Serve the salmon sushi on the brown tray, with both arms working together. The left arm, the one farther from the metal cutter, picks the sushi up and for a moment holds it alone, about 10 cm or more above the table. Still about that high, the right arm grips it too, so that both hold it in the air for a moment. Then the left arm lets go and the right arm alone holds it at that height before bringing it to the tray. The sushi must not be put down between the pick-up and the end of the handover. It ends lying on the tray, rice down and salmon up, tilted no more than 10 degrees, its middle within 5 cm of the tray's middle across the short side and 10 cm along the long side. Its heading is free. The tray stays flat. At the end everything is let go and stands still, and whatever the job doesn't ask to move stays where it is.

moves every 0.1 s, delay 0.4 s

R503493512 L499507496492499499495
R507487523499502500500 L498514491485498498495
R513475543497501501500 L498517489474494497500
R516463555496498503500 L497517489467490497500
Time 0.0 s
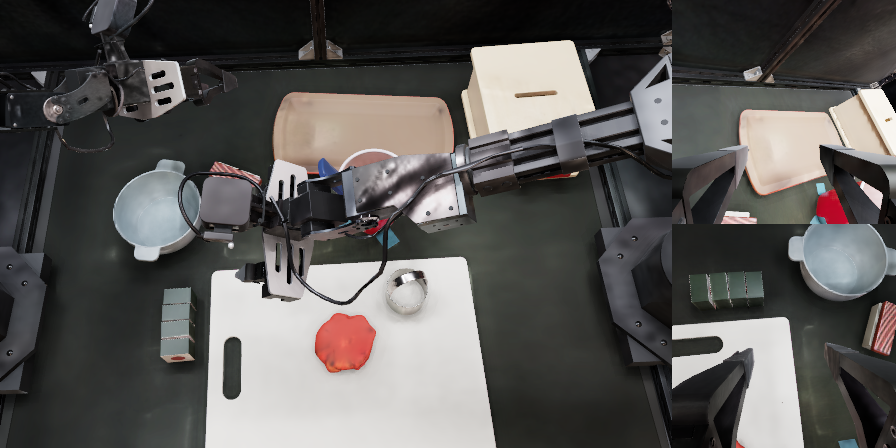C564 R469671325438578509502490599054 L462659377563551559425557532053

R518458564494496506500 L498516489463486498500
R518458565492496508500 L499514489463485501500
R519464565492495512500 L499516489465483506500
R520468565492495515500 L500515491466482509500
R522479561493497517500 L500516494469480514500
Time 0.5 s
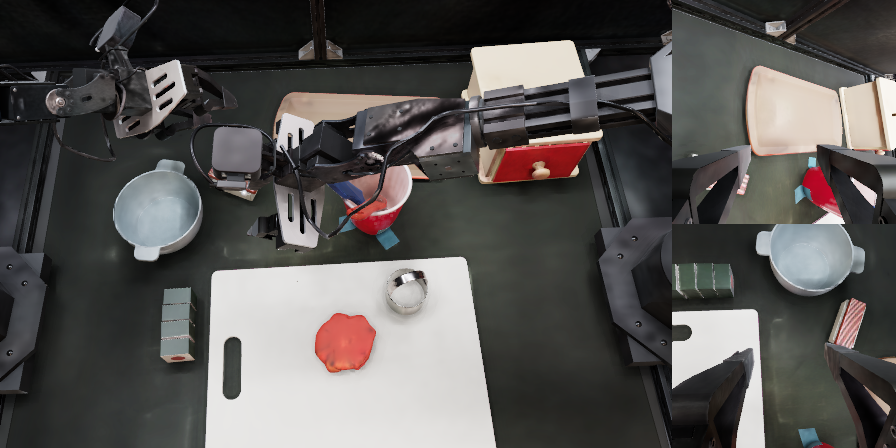C564 R474665343439579505496491599054 L461667371561568540427568495049

R524489556493498516500 L499517496471478517500
R520496540495501511500 L499518498475476520500
R514500527495503507500 L500518498478475522500
R506502510497502503500 L502516498483475523500
L502515499486476523500
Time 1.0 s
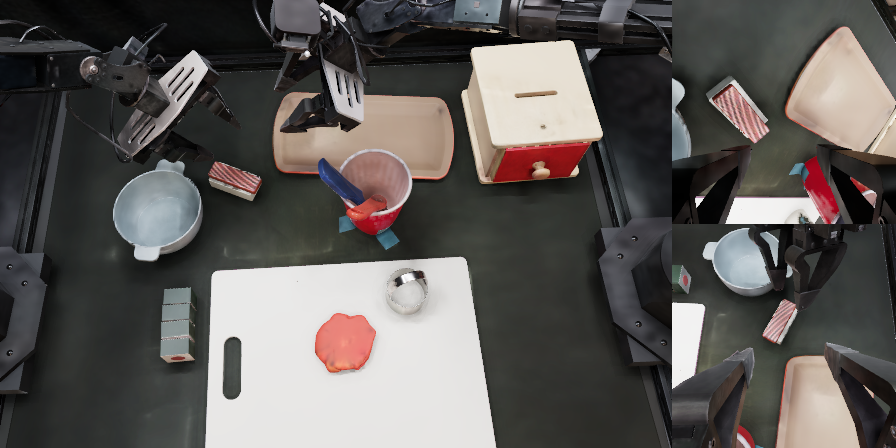C564 R483657372426567493488497599054 L461677367542590512431540440049

R500501497 L501515499491483519500
R499500497 L501515500494489515500
R499499498 L502507500498495508500
R499500498 L502500501500498503500
R499500498 L503496501
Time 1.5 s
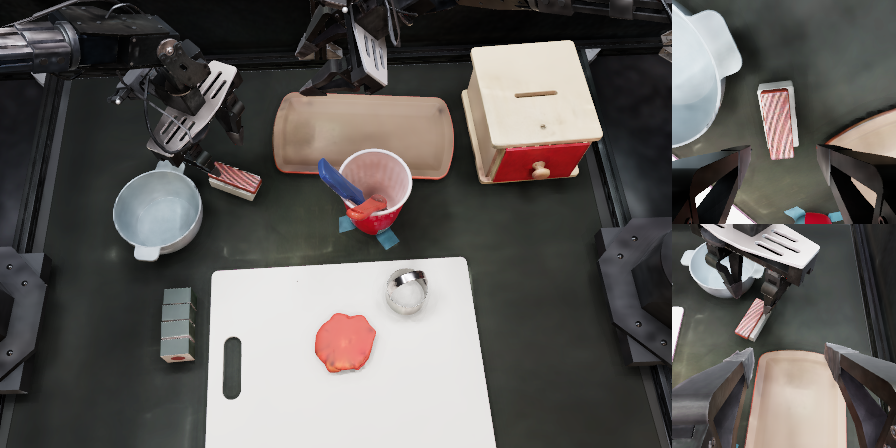C564 R487657380423563494491499600054 L460687366509599493454498411049

L503494502
L503495501
L503495501
L503495500
L502496500
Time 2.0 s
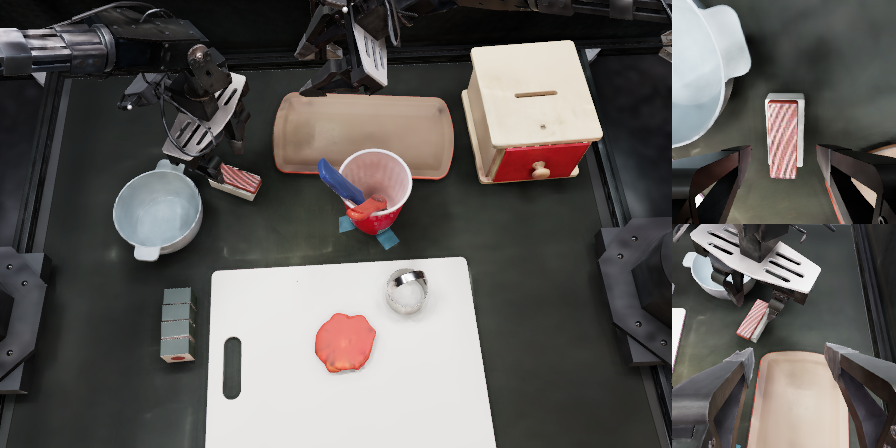C564 R487657379422563493491500600054 L460690366502600491458493410049

L501497501
L501498501
L500497501
L501498501
L501498501
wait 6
L498507500
L497513500
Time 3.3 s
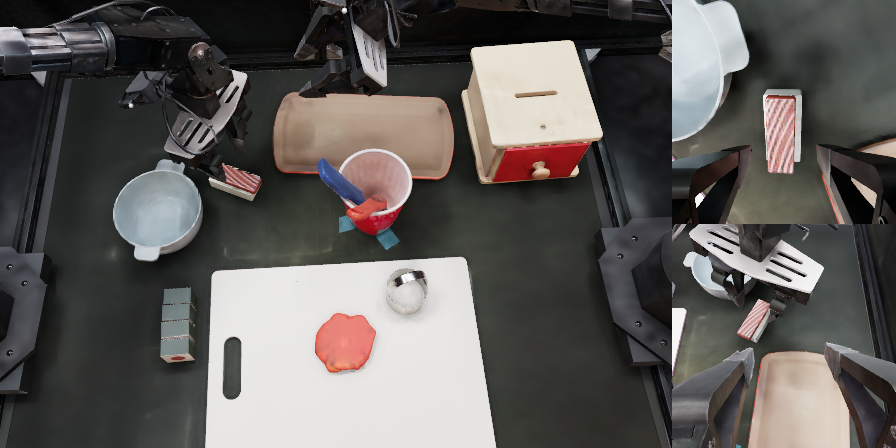C564 R487657379422563493491500600054 L460690366502600492458493409049

L497522499499501500500
L495531498
L494532497498501502500
L493528497498501502500
L493520496498501503500
L493515497498500503500
L493511497498500502500
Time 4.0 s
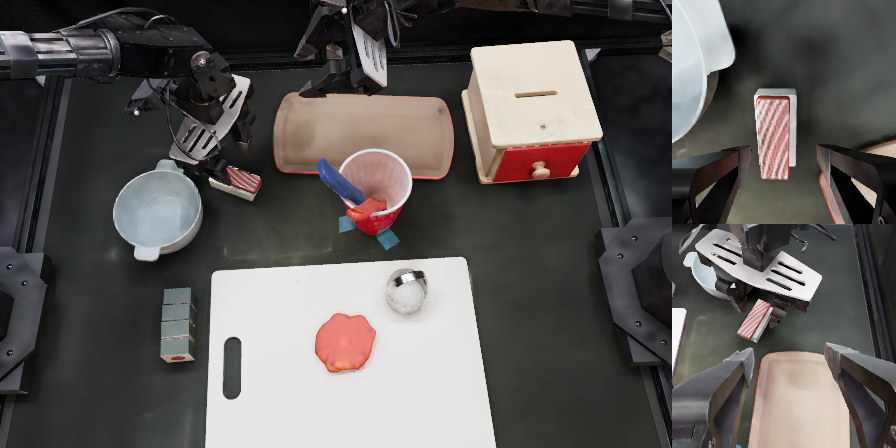C564 R487657379422563493491500600054 L462695367505600493458496409049

L493510497
L492510498498500503500
L493509498
L494508498
L496505499
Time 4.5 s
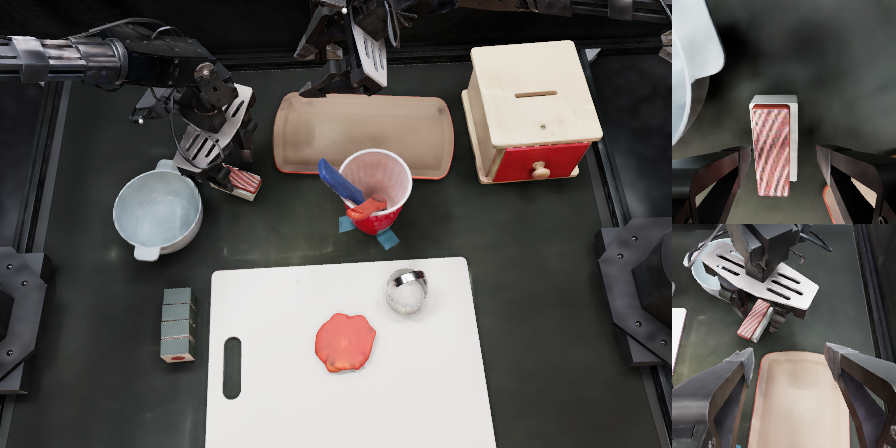C564 R487657379422563493491500600054 L462698367505600493458495409049

L498503499
hold
hold
hold
hold
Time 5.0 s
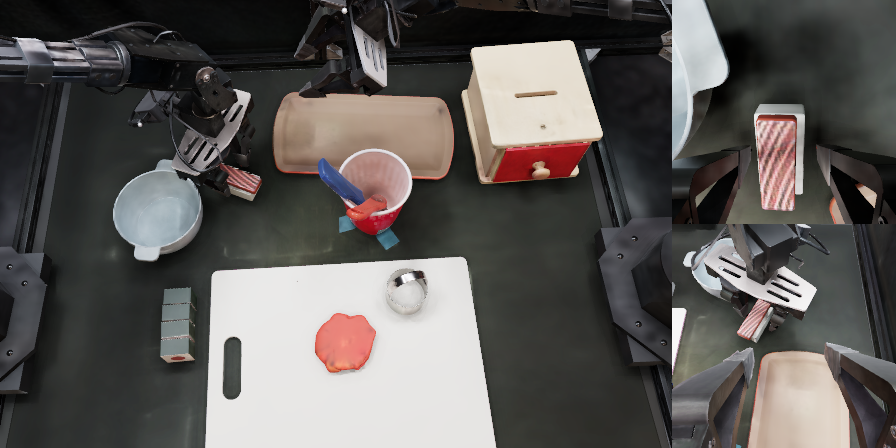C564 R487657379422563493491500600054 L460700366502600491458493410049

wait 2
L500500500500500500460
L500500500500500500460
L501500500500500499466
L500500500500500499467
L500500500500500500467
L500500500500500500467
hold
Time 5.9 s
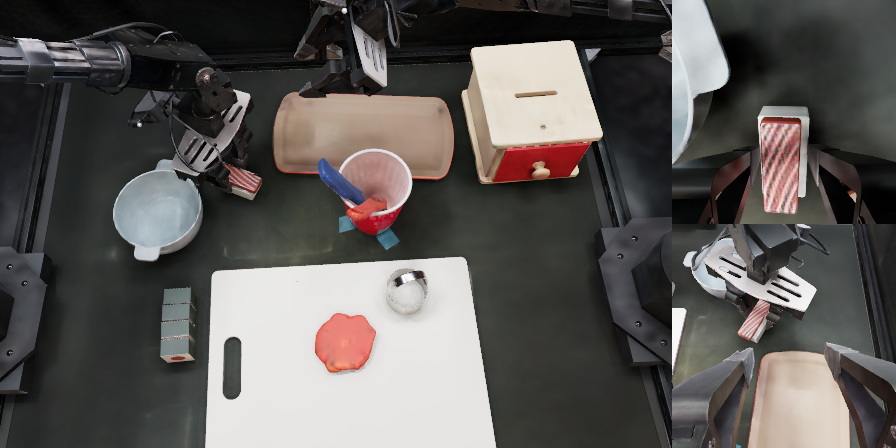C564 R487658379422563493491500600054 L460700366502600491458493410034

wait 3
L500485501
L501469501
L509443508501487499490
L518423516502474498490
L526421523503466498490
L530426527503465498490
L526441523502474498490
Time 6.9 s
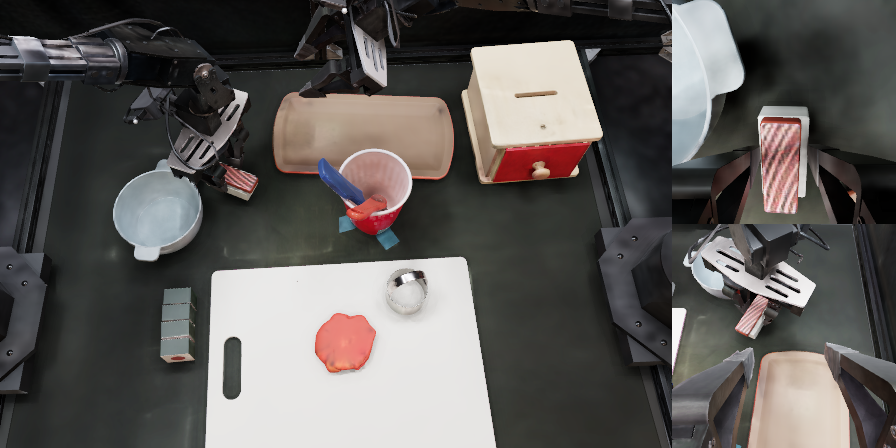C564 R487658379422563493491500600054 L459694366500599489461490408034

L520455518501484498490
L511476510501492499490
L506486506501496499490
L503492504
L503494503
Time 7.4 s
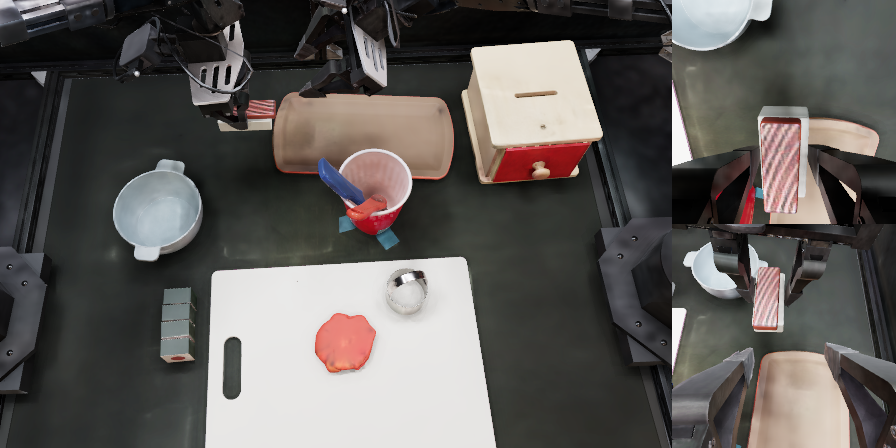C564 R487658379422563493491500600054 L468667375505600492504492400034

L503495503
L503494503
L502497503
L502497502
hold
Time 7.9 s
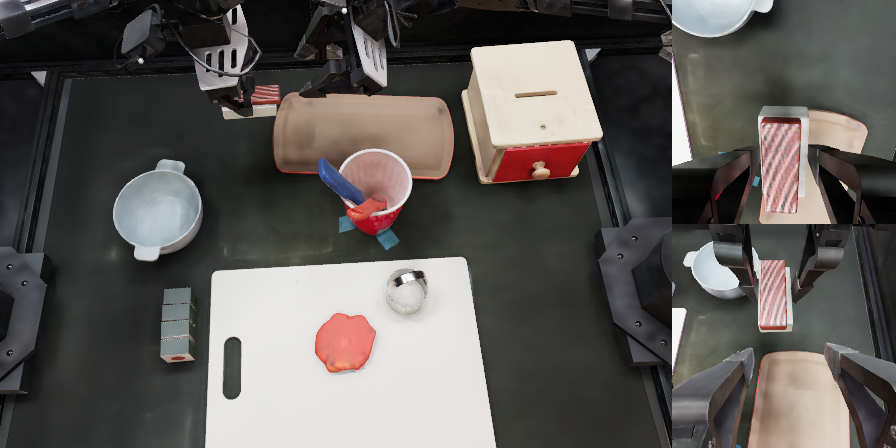C564 R487658379422563493491500600054 L469665376505600493506492400034

hold
hold
hold
R494503498
R487507495
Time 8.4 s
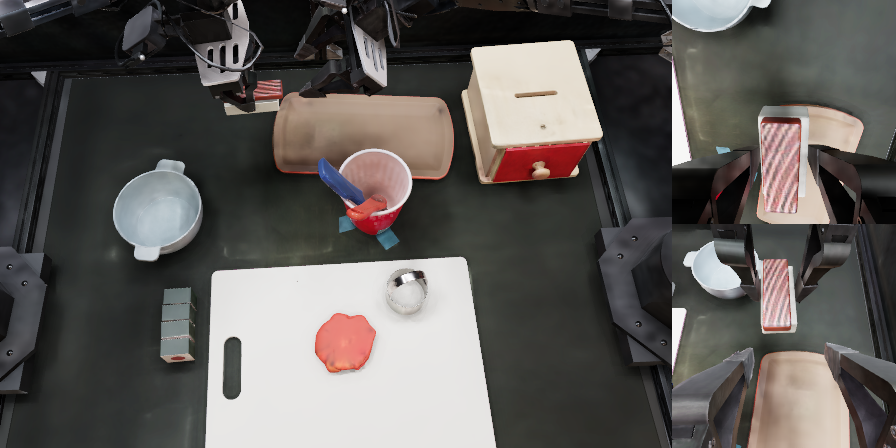C564 R487658379422563493491500600054 L469664376506600493507493401034

R477514493
R470517492500501501500
R473514495
R479511497
R487504500
R493500501
R496497500
R497498499
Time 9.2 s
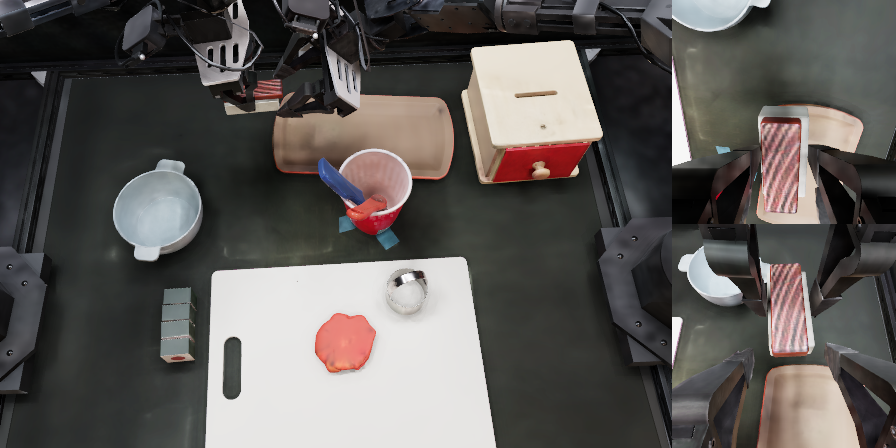C564 R478665376423563493492501600054 L469664376506600493507493401034

R497497500
R497497500
R497498500
R498499499
hold
hold
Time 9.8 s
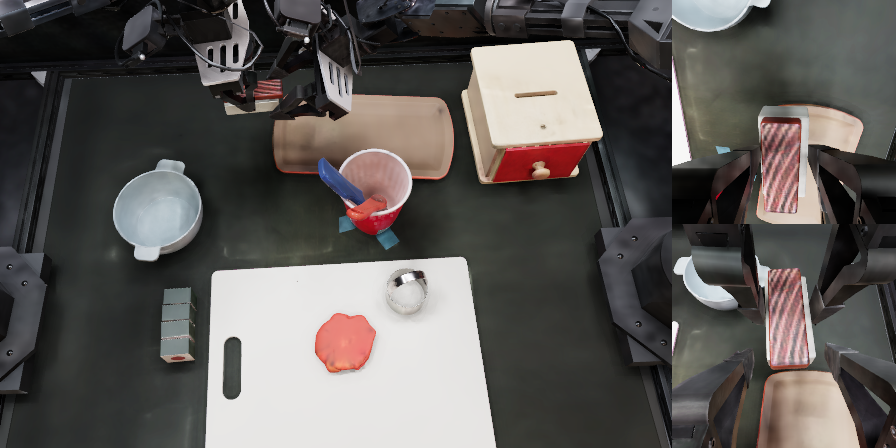C564 R476665377422562493492501600054 L469664376506600493507493401034

hold
R500500501500500500460
R500500501500500500460
R500500500500500499460
R500499499500499500468
R500500499500499500468
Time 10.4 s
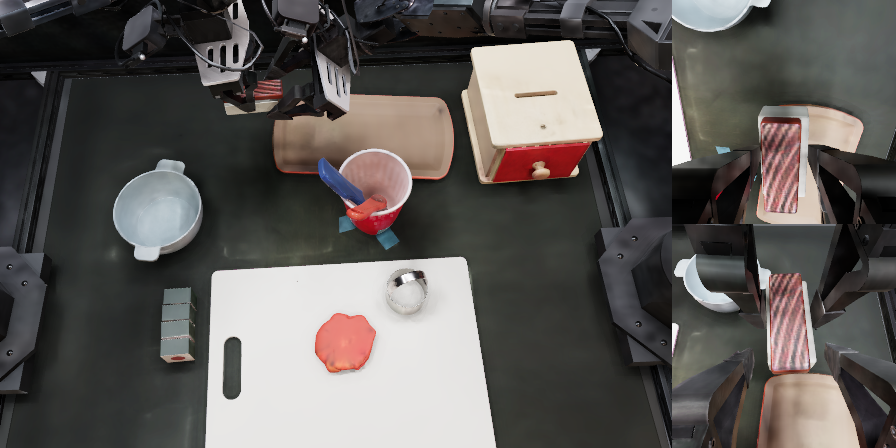C564 R476665376422562493492500600041 L469664376506600493507493401034

R500500500500500500468
hold
hold
hold
hold
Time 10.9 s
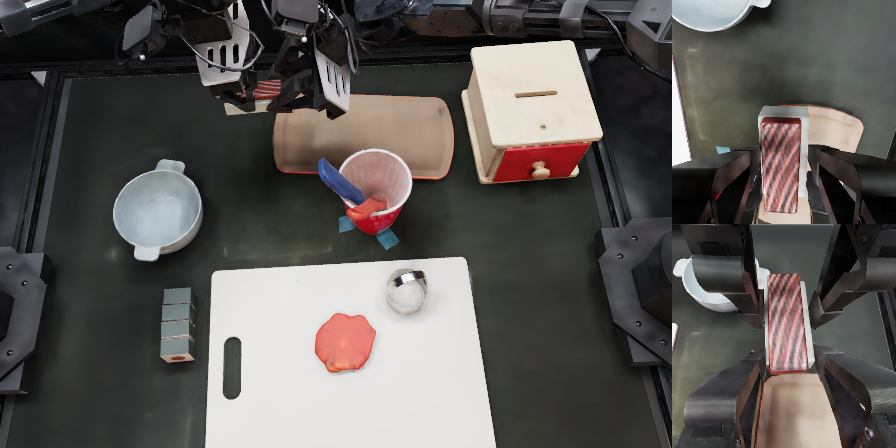C564 R476665377422562494492500600034 L469664376506600493507493401034

hold
hold
hold
L499500500500500499520
L500500500500500499520
L499500500500500500517
L498500499
L498500499
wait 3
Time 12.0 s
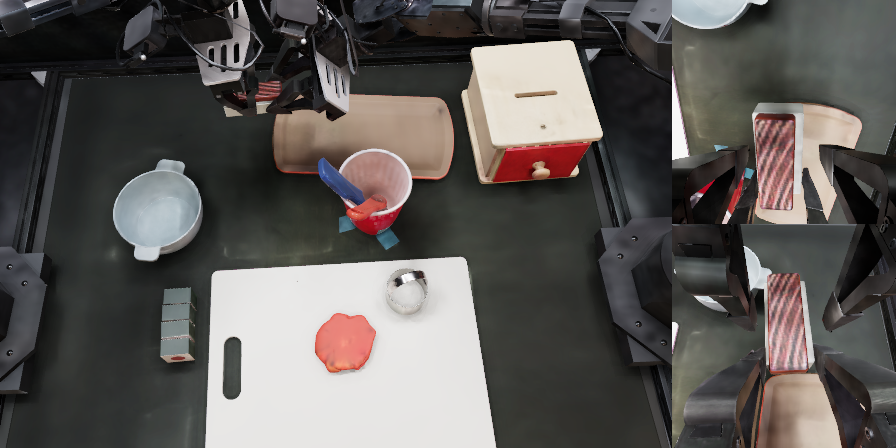C564 R476665376422563493491500600034 L470664377507600494507493401053

hold
L494492500
R501501502 L488484501
R501499502 L481474501
L476469501
L479473501
L484479500
R511508506500497500490 L492489500
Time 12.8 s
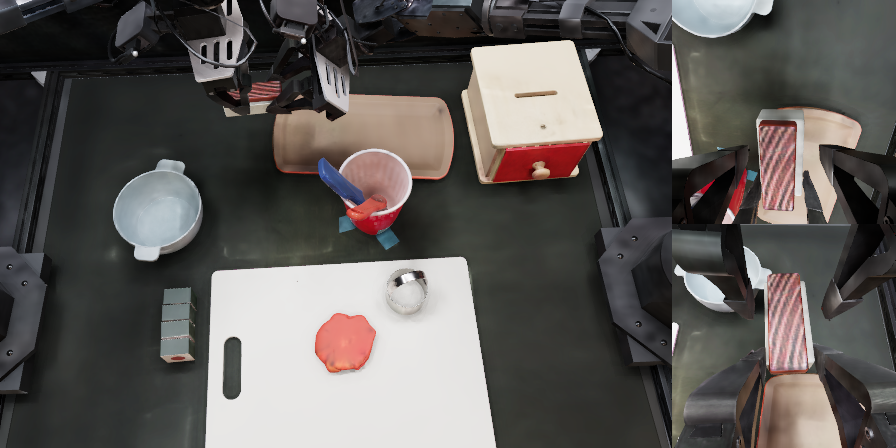C564 R476665376422563493491500600034 L466660377506600493507493401053

R522516513500494500490 L496495500
R539534522499487499490 L499498500
R550548529498483498490
R551560527497480498490
R547562524496480498490
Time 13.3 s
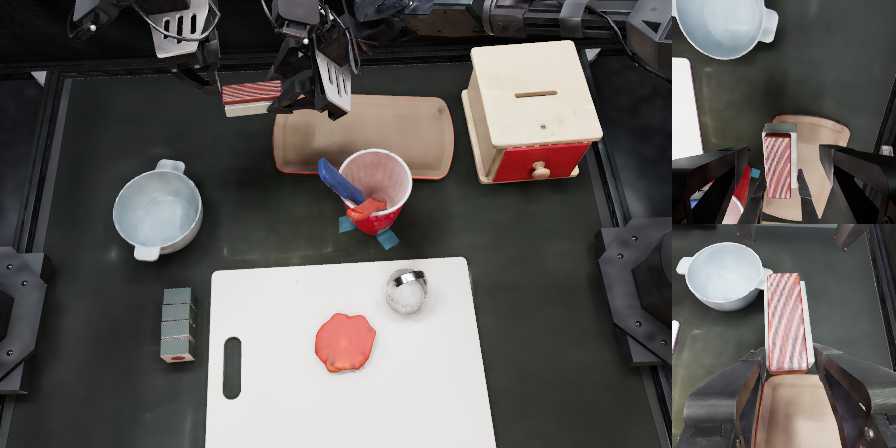C564 R478665377422562491487498599034 L460653376506600493508492401053

R531556514497484499490
R519550507498489499490
R509540502499494499490
R504532499498497499490
R503519499
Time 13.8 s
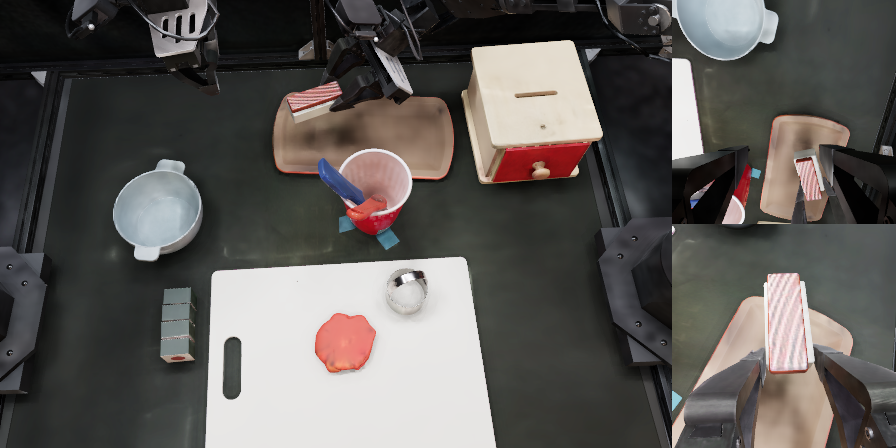C564 R497687391428563470461499592034 L460652376506600493507493401053

R501510499
R500504500
R500503500
R501504499
R501504499
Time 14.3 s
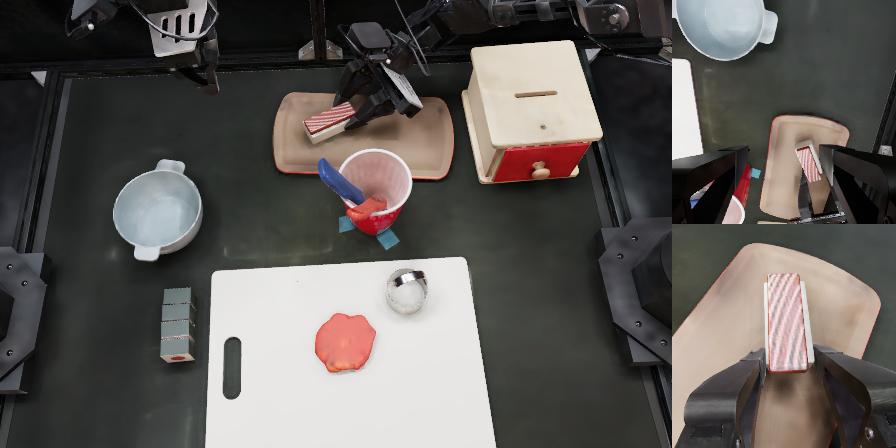C564 R499698391431564466456500590034 L460652376506600493507493401053

R501503498
hold
hold
hold
hold
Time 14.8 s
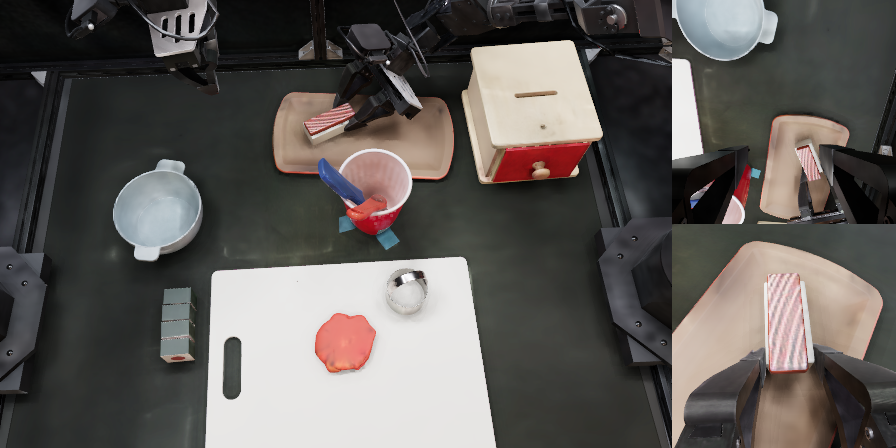C564 R499699391431563465456501590034 L460652376506600493507493401053

hold
hold
hold
hold
R500501499500500500521
R500500500500500500521
R500500500500501500518
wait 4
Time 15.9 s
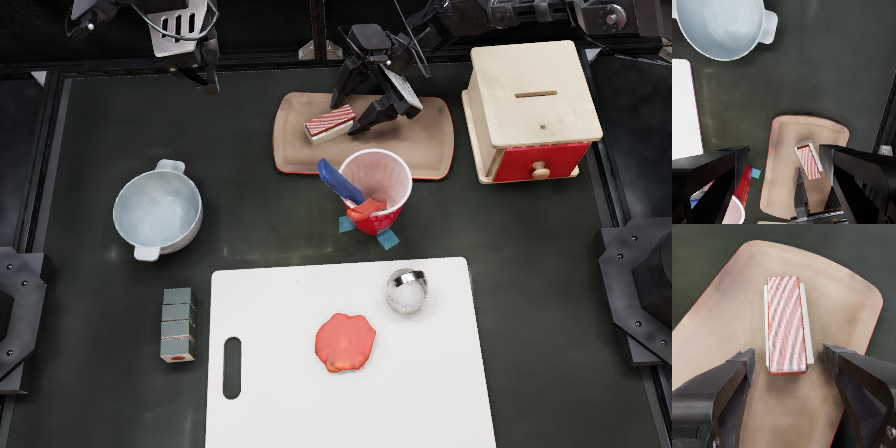C564 R499699391431563465456501590053 L460652376506600493507493401053

hold
hold
R505490502
R510480505
R514466508
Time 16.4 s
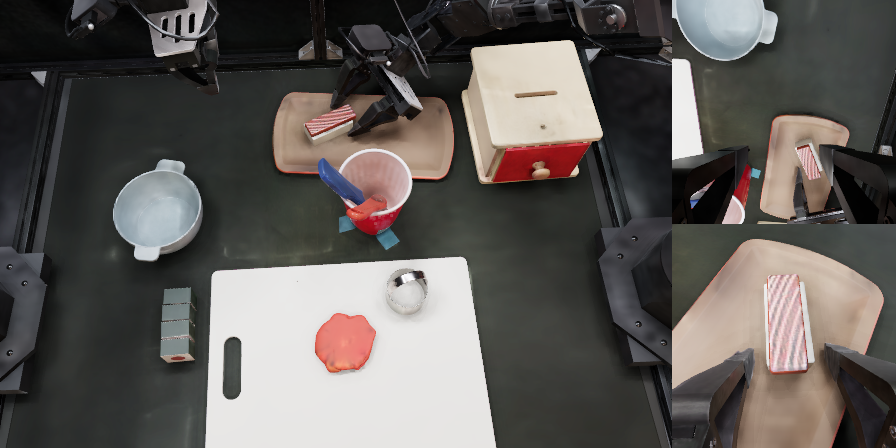C564 R499700391431563466456501590053 L460652376506600493507493401053

R516457510
R513460508
R509468505
R504481502
R502488502
R500494501
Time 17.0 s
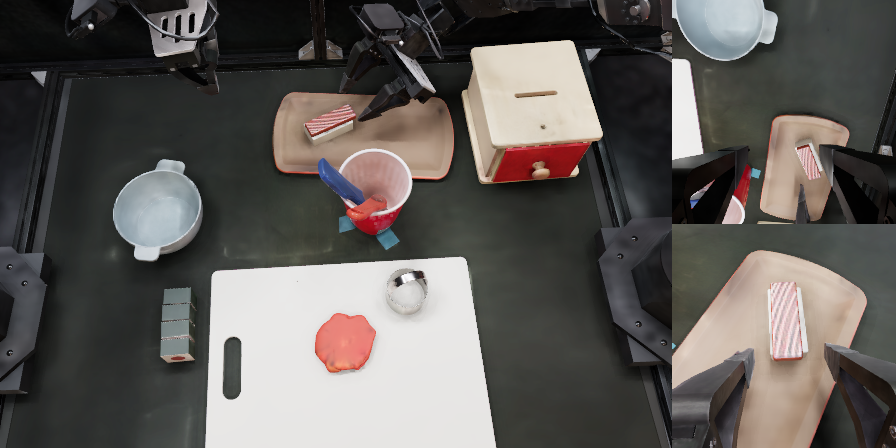C564 R504689393431563465456501590053 L460652376506600493507493401053

R500494502
R500494502
R500494502
R500495502
R500498501
R500498502
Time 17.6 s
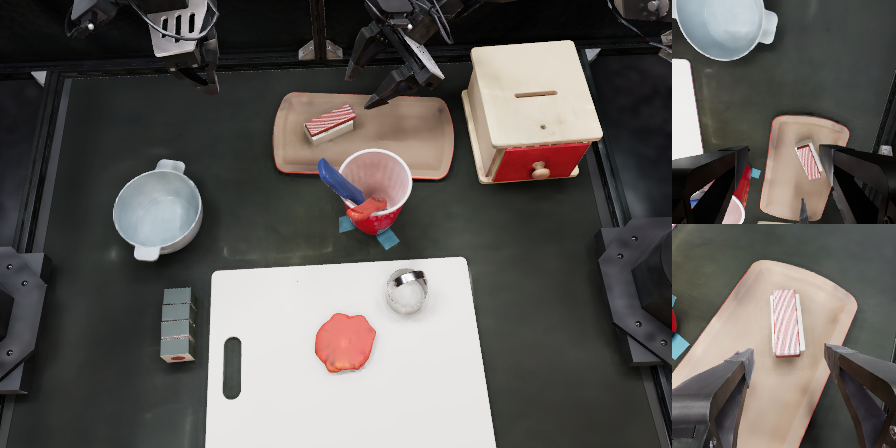C564 R505685393431563465456501590053 L460652376506600493507493401053

hold
hold
hold
R499498501
R499498501
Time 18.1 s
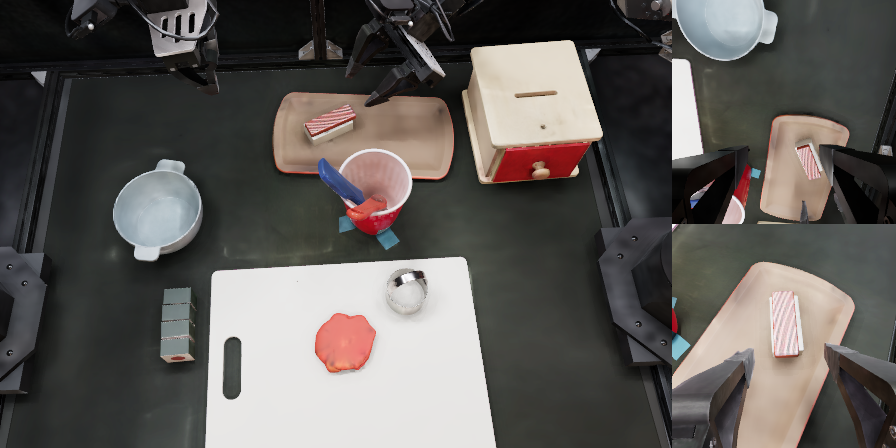C564 R505684394431563465456501590053 L460652376506600493507493401053

hold
hold
hold
hold
hold
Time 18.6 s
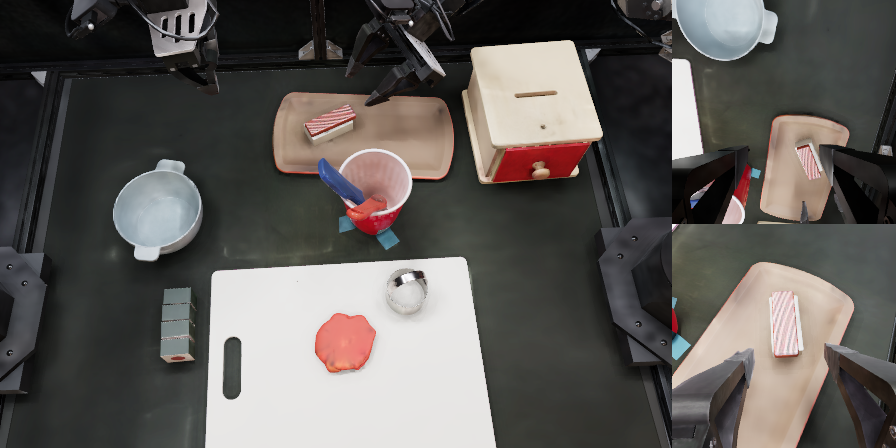C564 R505684394431563466456501590053 L460652376506600493507493401053

hold
hold
hold
hold
hold
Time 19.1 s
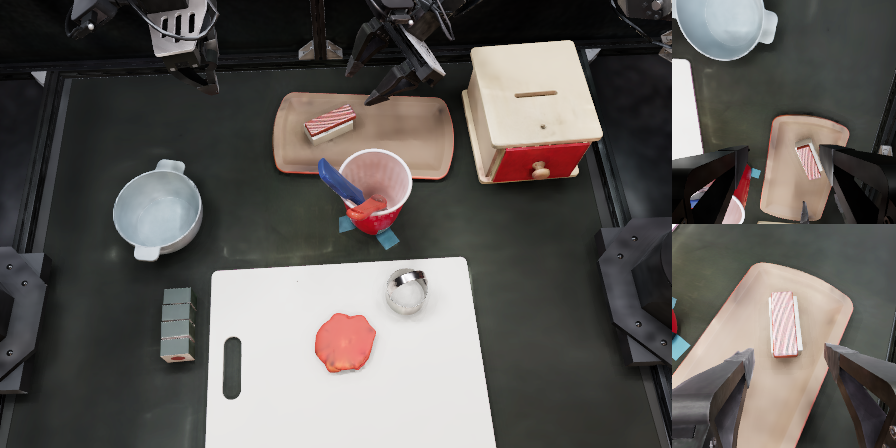C564 R505684394431563466456501590053 L460652376506600493507493401053

done
